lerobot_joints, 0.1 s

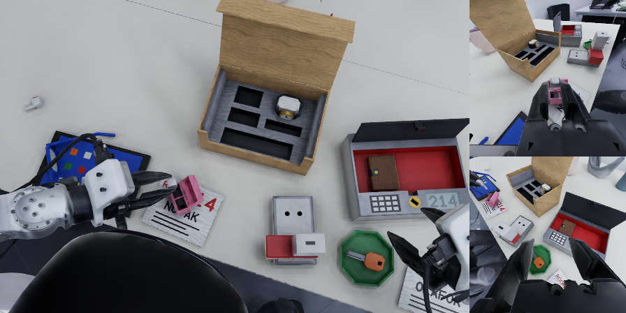R joints 7 -73 -25 -18 47 35 55, 249 -218 129, 48 62 -62, 78 -62 -2, 51. L joints -34 98 -85 -31 -48 -35 6, 205 104 85, 59 -72 -37, -78 -62 -5, 15. Camera 96 -36 669, 29 10 -95, 33 -94 0
{"right_j1.pos": 7.2, "right_j2.pos": -73.0, "right_j3.pos": -25.1, "right_j4.pos": -17.5, "right_j5.pos": 47.3, "right_j6.pos": 34.7, "right_j7.pos": 55.0, "right_grip.pos": 62, "left_j1.pos": -34.1, "left_j2.pos": 98.0, "left_j3.pos": -84.7, "left_j4.pos": -30.9, "left_j5.pos": -48.1, "left_j6.pos": -34.7, "left_j7.pos": 6.3, "left_grip.pos": 18}

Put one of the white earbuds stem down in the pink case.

{"right_j1.pos": 7.2, "right_j2.pos": -73.0, "right_j3.pos": -25.1, "right_j4.pos": -17.5, "right_j5.pos": 47.3, "right_j6.pos": 34.7, "right_j7.pos": 55.0, "right_grip.pos": 62, "left_j1.pos": -33.0, "left_j2.pos": 95.6, "left_j3.pos": -85.4, "left_j4.pos": -29.7, "left_j5.pos": -48.4, "left_j6.pos": -35.8, "left_j7.pos": 8.2, "left_grip.pos": 0}
